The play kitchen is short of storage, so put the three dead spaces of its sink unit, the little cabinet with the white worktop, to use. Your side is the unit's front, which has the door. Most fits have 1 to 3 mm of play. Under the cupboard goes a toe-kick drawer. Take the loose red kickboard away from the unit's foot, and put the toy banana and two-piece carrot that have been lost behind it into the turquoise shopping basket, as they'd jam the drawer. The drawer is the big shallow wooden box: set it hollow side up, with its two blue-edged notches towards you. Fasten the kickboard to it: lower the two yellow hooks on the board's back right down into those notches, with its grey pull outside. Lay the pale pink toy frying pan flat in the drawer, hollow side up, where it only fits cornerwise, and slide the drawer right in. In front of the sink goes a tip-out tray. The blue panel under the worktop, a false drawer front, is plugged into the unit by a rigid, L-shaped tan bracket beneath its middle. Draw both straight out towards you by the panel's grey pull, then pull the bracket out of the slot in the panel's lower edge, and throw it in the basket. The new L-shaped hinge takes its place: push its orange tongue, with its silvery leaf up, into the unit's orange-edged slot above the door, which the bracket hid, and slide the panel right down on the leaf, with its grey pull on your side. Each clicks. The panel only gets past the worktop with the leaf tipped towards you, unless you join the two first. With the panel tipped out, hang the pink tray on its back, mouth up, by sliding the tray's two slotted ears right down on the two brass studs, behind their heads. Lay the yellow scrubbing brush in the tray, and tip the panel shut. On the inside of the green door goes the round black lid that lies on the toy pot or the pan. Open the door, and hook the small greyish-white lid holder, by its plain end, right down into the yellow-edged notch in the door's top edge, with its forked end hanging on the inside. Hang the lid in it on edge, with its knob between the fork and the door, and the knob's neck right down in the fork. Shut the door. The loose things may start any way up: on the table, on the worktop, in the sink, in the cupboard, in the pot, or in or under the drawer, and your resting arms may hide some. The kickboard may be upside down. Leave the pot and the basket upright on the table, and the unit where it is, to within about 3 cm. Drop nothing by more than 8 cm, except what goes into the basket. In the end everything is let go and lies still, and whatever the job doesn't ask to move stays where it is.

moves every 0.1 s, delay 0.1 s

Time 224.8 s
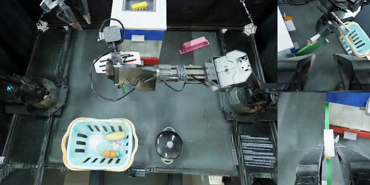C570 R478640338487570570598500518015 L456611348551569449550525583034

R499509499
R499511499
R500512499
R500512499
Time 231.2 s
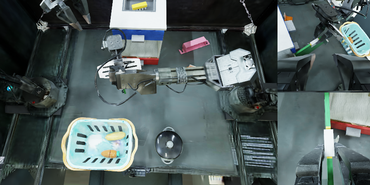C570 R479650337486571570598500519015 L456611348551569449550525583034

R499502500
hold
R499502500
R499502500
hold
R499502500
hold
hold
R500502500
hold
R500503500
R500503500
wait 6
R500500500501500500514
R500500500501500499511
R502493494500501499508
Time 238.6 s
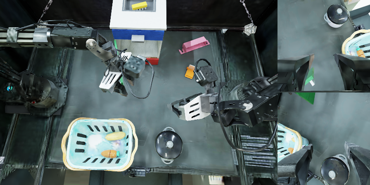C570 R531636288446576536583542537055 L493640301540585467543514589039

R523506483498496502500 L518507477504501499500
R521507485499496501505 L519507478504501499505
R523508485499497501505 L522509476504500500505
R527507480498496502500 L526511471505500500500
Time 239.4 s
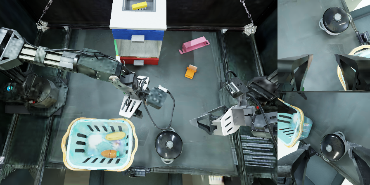C570 R546634275436573523575554538061 L506650285537589474541509591043

R513508490 L518504477503501499500
R506509496503499499500 L517503477503501499500
R501509501503500499500 L521504475504500499500
R500510501503500498500 L525507470504500500500
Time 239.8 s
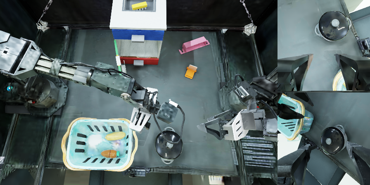C570 R550633271433572520573557539061 L512655276534591478540508591043

R500510501503500498500 L516502477503501499500
R500510501503501498500 L517501477503501499500
R500510501503501498500 L521502476503500499500
R500510500503500498500 L521503476503500499500
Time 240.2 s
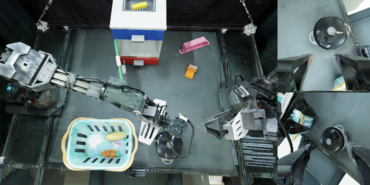C570 R550633272433572520573557539061 L518660268532593481539505592043

R500510500503500498500 L517501476503501499505
R500510500503500498500 L515498479503501498505
R500510501503500498500 L513496483502501498500
R500510501504500498500 L512494486502501498500
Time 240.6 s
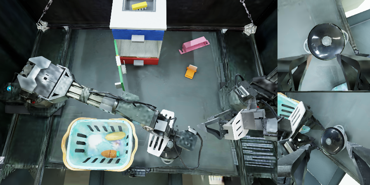C570 R550633272433572520573557538061 L524664261530594484539503592047

R500510500503500498500 L507495491
R500510500503500498500 L504495495
R500510500503500498500 L502496496501500498500
R500510501503500498500 L501496497
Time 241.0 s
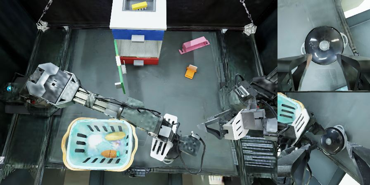C570 R550633272433572520573557538061 L526666259529595485539503592047

R500510501504500498500 L501496497501501498500
R500510500504500498500 L501496497501501499500
R500510500503500498500 L501498498
R500510500503500498500 L501494498
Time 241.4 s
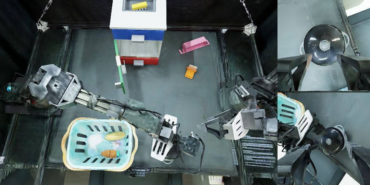C570 R550633272433572520573557538061 L525669259527595486539503592047

R500510500503500498500 L502490496500501497500
R500510500503500498500 L502489496500501497500
R500510500503500498500 L502489496500501497500
R500510500503500498500 L501488497500501497500
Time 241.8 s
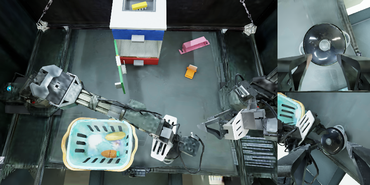C570 R550633272433572520573557538061 L525670259526595486539503592047

R500510500503500498500 L502487497500501497500
R500510500503500498500 L502487497500501497500
R500509500503500498500 L502487497500501496500
R500506500 L502488497500501496500
R500504500 L502488497500501497500
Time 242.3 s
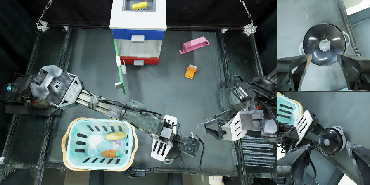C570 R550635272434572521573555539061 L526670259527595486539503592047

R500503500 L501488497500501497500
R500502500 L501488498500501497500
R500502500 L501488497500501497500
L501488498501501497500
L501488498501501497500
L501488497500501497500
L502488497500501497500
L502488497500501497500
L502488497500501497500
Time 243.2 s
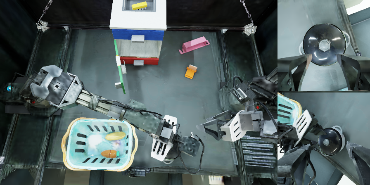C570 R550635272435573522574555540061 L525670259526595486539503592047

L502488497500501497500
L502487497500501496500
L502487497500501496500
L501488497500501497500
L500489498501501497500
L501489498501501497500
L499480494500501496500
L497471489499502494500
L498472490499502494500
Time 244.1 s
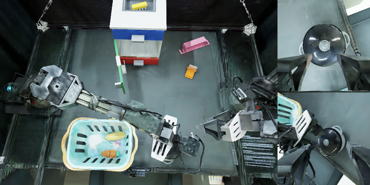C570 R550635272435573522574554540061 L525670258527595486539503592047

L499473494499502495500
L501479498500501496500
L502482500500500496500
L503483500500500496500
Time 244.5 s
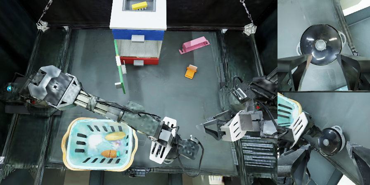C570 R550635272435573522574554540061 L524669257527595486540503592047

L504484501500500496500
L504486501500500496500
L504487501500500496500
L504489502500500496500
L504491503500500497500
L504492504
L503494505
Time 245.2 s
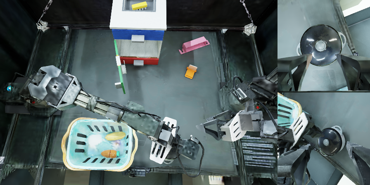C570 R550635272435573522574554540061 L525669257527595485540503592047

L503493504
L503492504
L502492503
L502492503
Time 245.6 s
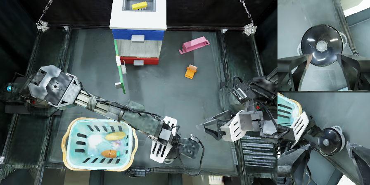C570 R550635272435573522574554540061 L525669257528595485540503592047

L502491503
L502491503
L502491503
L502491503
L503490503
L503490503
L503490503
L503490503
L503490503
L502491501
L502491501
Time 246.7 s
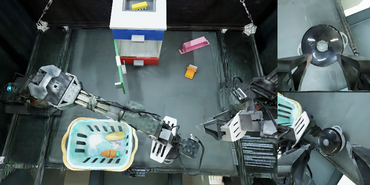C570 R550635272435573522574554540061 L525669258528595486540502592047

L501491501
L501491501
L501491501
L501491501
L501491501
L500492500
L500494499
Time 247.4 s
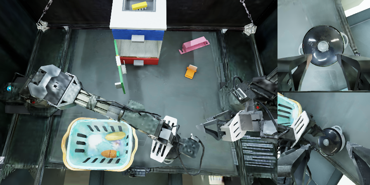C570 R550635272435573522574554540061 L526668258529595486540502592047

L500496500
hold
hold
L504505499500499501500
L508510498
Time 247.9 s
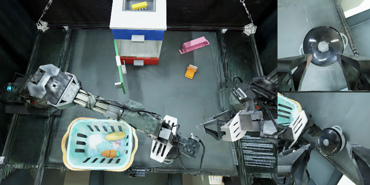C570 R550635272435573522574554540061 L526667258529595485540502592047

L508513498
L506518499
L505519498500499503500
L506519499
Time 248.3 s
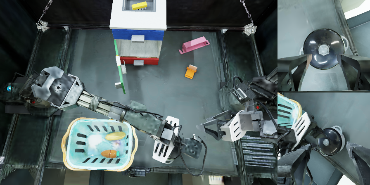C570 R550635272435573522574554540061 L528669257529594486540502592047

L504515499
L503513499
L502515498
L503517498
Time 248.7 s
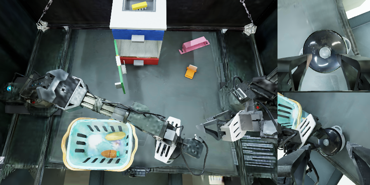C570 R550635272435573522574554540061 L529671258528595486539502592047

L503517498
L503515498
L501512497
L501509498
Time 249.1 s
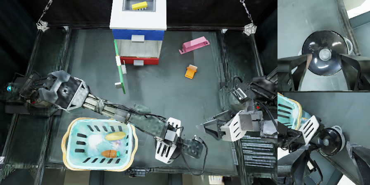C570 R550635272435573522574554540061 L530674257528595486539502592047

L501509499
L501509499
L501509499
L501509499
L501508499
L500506498
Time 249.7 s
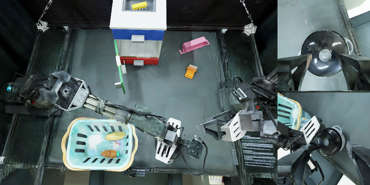C570 R550635272435573522574554540061 L530675257528595486539502592047

L500504499
hold
hold
hold
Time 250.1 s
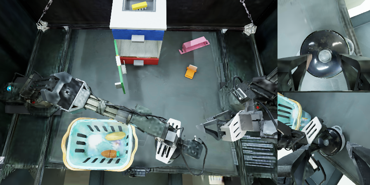C570 R550635272435573522574554540061 L530676257527595486539502592048

hold
L500500500500500500460
L500500500500500500460
L499488501500500498466
L497476503500499497477
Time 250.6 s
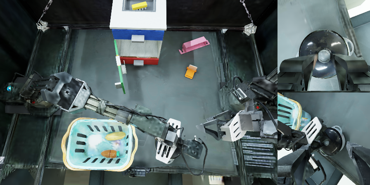C570 R550635272435573522574554540061 L530676257528595486539502592024

L493469508500498493477
L489467512500497489477
L487466516500496484490
L484467517501496482490
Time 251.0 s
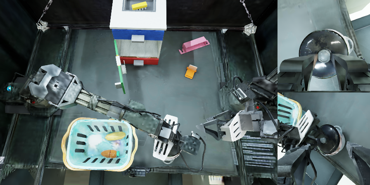C570 R550635272435573522574554540061 L528670260535593487535499593024

L481466520501495480490
L479466521501495479490
L483475512501498485490
R489493506500501502500 L483477513501498485490
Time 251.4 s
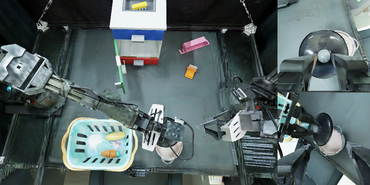C570 R550635272435573522574554540061 L524659268556582491526493596024

R479486513501501504500 L480477518502497483490
R479486513500502504500 L483478514502498486490
R475483516500502505491 L483480513503499487490
R472479517500502505491 L482483514503497487490
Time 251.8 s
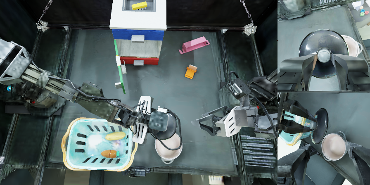C570 R545633275433571523573556540059 L519652275570571495518488598024

R470478519500502505495 L482482514503497487490
R468477520500503506491 L482483515504499488490
R467476521500503506492 L482484515504499488490
R466474521500502506495 L482485516504499488490
